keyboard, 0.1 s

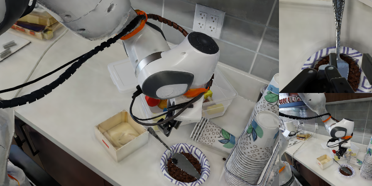R 95 658 522, -12 98 13, 74 0 67, 36. Camera 797, 0 70 72, 100 0 0

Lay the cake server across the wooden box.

> w2
